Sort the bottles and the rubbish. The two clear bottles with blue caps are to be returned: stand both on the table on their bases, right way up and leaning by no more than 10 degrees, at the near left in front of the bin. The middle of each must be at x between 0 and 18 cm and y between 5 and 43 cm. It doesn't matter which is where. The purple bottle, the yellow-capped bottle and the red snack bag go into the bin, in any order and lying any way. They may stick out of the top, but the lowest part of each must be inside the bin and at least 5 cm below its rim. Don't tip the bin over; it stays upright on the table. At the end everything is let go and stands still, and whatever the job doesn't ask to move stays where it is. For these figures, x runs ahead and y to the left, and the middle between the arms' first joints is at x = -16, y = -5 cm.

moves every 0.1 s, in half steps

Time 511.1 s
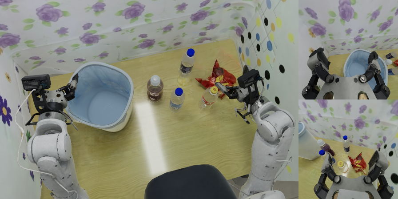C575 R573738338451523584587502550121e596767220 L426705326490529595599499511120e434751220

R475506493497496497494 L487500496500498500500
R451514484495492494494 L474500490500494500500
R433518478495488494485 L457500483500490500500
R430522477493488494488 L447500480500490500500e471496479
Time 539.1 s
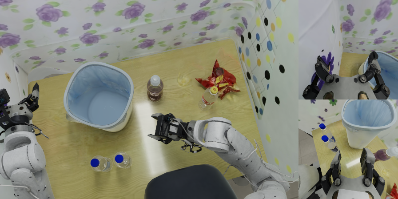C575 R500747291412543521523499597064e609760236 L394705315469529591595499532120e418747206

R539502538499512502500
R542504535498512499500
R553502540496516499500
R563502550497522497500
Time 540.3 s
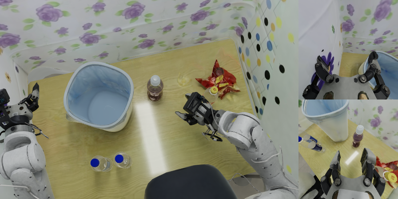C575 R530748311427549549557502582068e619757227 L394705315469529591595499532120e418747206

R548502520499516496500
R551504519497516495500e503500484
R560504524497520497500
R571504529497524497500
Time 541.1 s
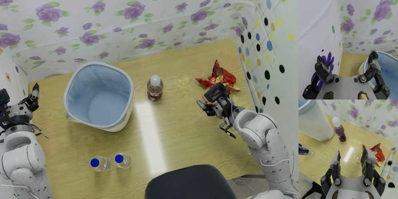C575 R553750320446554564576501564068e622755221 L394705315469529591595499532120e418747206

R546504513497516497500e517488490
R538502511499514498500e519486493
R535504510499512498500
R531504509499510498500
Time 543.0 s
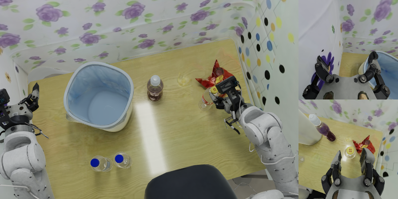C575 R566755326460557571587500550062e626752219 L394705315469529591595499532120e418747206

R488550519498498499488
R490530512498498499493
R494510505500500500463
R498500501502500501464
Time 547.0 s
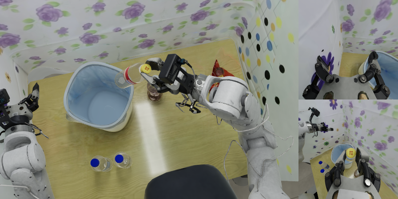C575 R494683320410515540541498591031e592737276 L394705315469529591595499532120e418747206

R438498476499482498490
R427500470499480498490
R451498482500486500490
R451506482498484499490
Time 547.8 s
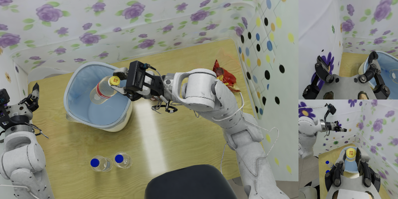C575 R472685312403519518518499598031e579733280 L394705315469529591595499532120e418747206

R451540490497492489490
R441552487498492487490
R459534490498494491490
R472542496498498491490
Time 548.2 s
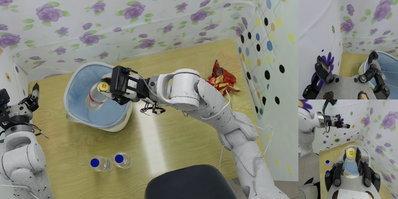C575 R463693310404526514514499599031e574733280 L394705315469529591595499532120e418747206

R473558500500500487490
R467572499498498485490
R475552499497498489490
R479552500497500489490
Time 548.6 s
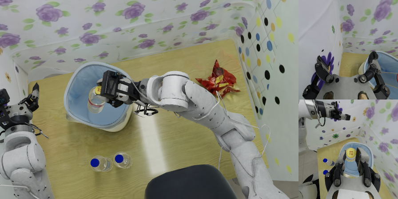C575 R458704311407534513514499599031e572733279 L394705315469529591595499532120e418747206

R476562503498500487490
R472574502498498485490
R481554501499498489490
R482552499498500491490
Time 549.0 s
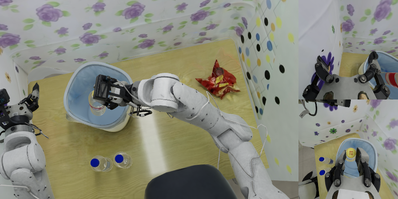C575 R454716311410542513513498599031e570734279 L394705315469529591595499532120e418747206

R477562502497500489490
R473578498496498484490
R482554499499500489490
R482552499498500491490
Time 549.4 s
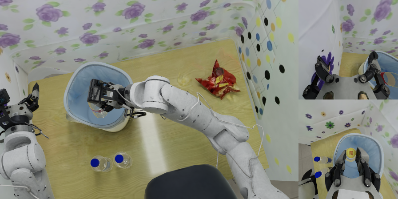C575 R450727312414549512513498599031e567735278 L394705315469529591595499532120e418747206

R478562498498500491490
R476576497498498487490
R483554495498498491490
R483552495498500493490e481514486
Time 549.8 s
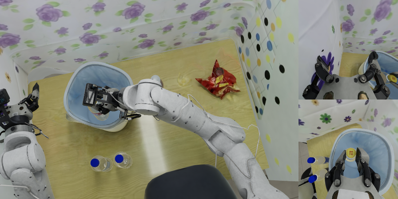C575 R446739312417555512513498599031e564736276 L394705315469529591595499532120e418747206

R479562494498500491490e478516483
R478570491496500491490
R483554495498498493490
R485544494498498493490
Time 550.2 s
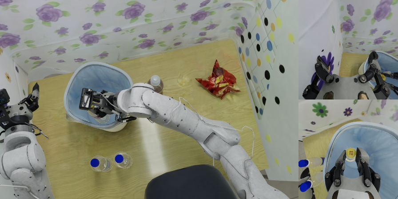C575 R443750311420559511513499599031e561738274 L394705315469529591595499532120e418747206

R488536497
R489532495499500496490
R493528496
R491522495
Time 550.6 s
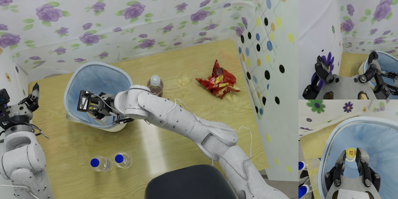C575 R441755311422561511513499599031e559739273 L394705315469529591595499532120e418747206

R493520496499500498490
R495520496
R495518496501498496490
R495518496
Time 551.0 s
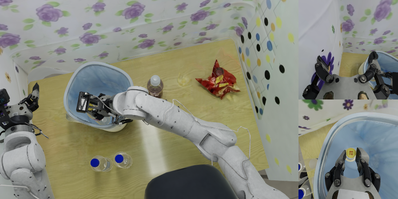C575 R440759310423562511513499599031e558739273 L394705315469529591595499532120e418747206

R495512496
R497506497
R499504498
R499504498
R499504498
R499504498
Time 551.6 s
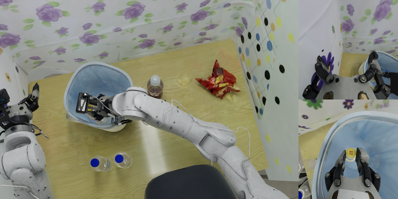C575 R439760310423563511513499599031e558739272 L394705315469529591595499532120e418747206

hold
hold
hold
R500500500498500499526
R500500500498500499526
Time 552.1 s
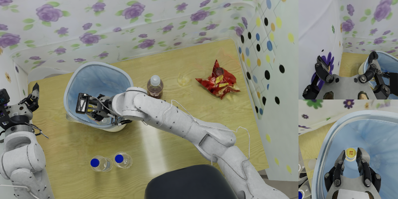C575 R439760310423563510512499599035e558739272 L394705315469529591595499532120e418747206

R500498500500500500520
R501498502
hold
hold
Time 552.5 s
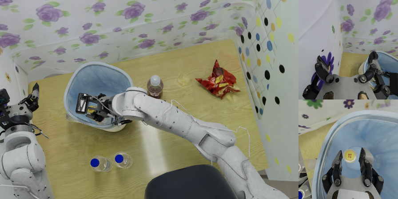C575 R439760310423563510512499599055e558739272 L394705315469529591595499532120e418747206

hold
R510472509501506502500
R518446516501510504500
R529418523502514507500
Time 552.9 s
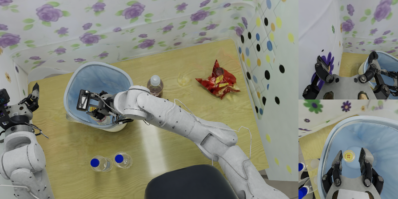C575 R442753312423562514517499598055e560738273 L394705315469529591595499532120e418747206

R538406528504518509500
R558412529505520510506
R575426530504520509506
R580456527502518509506
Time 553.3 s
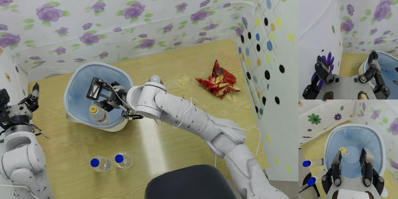C575 R454737318422556527531498595061e568739275 L394705315469529591595499532120e418747206

R573478521502514507500
R570492518501512504500
R570492518502514507500
R574496519502514507500
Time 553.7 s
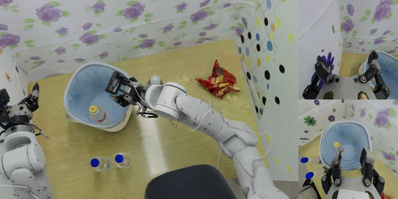C575 R469734322422552535540498592063e579742274 L394705315469529591595499532120e418747206

R572500517501512504500
R571506521501514504500
R571512521502514507500
R571516521500514506500
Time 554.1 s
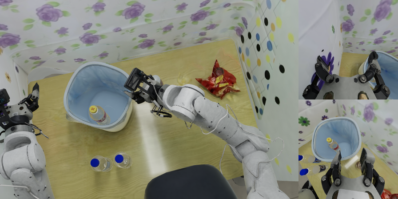C575 R483735327424548543548499588063e590746269 L394705315469529591595499532120e418747206

R569524522498516501506
R564532523495518496506
R560534522495518494500
R556540521494518492500
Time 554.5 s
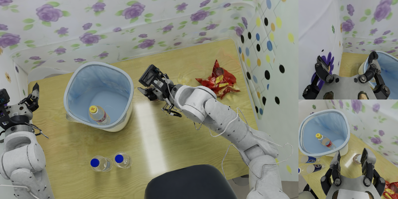C575 R496740332431551551559500581068e597748265 L394705315469529591595499532120e418747206

R552546521490518491500
R542544519490516491500e510508486
R533534516493512494500
R524530511495510494500
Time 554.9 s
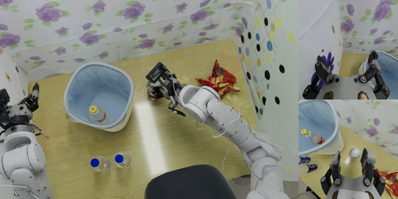C575 R503747335439557555567500575068e600749263 L394705315469529591595499532120e418747206

R520528510495510494500
R515526506495508496500
R511524505497506497500
R511520505497504497500
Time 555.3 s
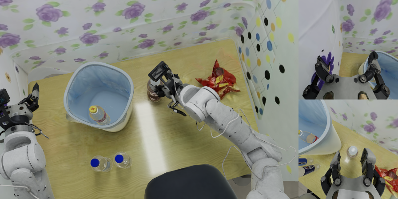C575 R506751337443559557570500571068e601749263 L394705315469529591595499532120e418747206

R510518503497504497500
R510518503e512492503
R508518502497504497500e512492503
R509516505497504495500
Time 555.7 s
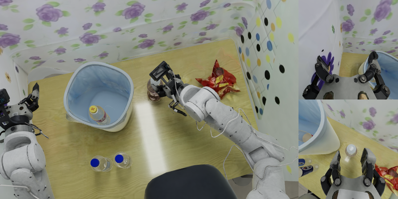C575 R508754338445561557572500569068e602748263 L394705315469529591595499532120e418747206

R505510504
R502506501
hold
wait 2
R491526508
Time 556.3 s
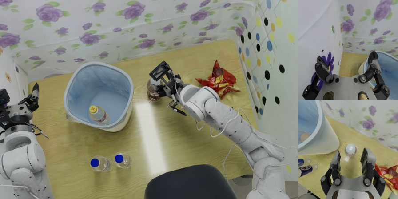C575 R508755338446562557573500569068e602749263 L394705315469529591595499532120e418747206

R482550518
R480562517498500499492
R483556514498500499492
R490536507500500500494
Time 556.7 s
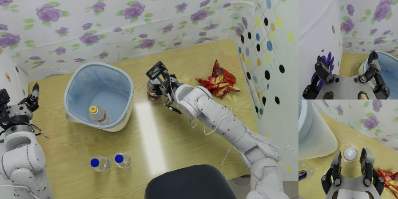C575 R505765342446562558573500568061e600750262 L394705315469529591595499532120e418747206

R494516500500500500463
R497504497500500500463
R498502499500500500475
R498502499499500502483
